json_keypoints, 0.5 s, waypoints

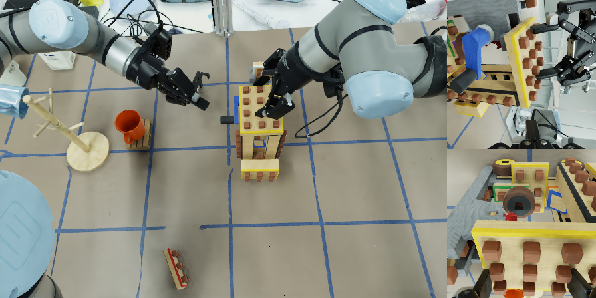R 554 -79 245, 5 51 -86, -100 3 -5, 77. L 533 47 269, -43 -83 -34, -17 -30 94, 0. Camera 177 -20 802, 42 4 -91, -2 -100 -5
{"right": {"points": [547.3, -140.7, 348.0, 602.4, -80.4, 247.5, 505.1, -77.7, 243.0]}, "left": {"points": [584.9, 147.1, 310.1, 531.1, 44.2, 278.2, 534.4, 50.2, 259.4]}}

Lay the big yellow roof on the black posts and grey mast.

{"right": {"points": [547.1, -140.6, 340.9, 581.5, -79.9, 239.2, 524.8, -78.3, 236.8]}, "left": {"points": [584.9, 147.3, 310.3, 531.2, 44.4, 278.3, 534.6, 50.4, 259.5]}}
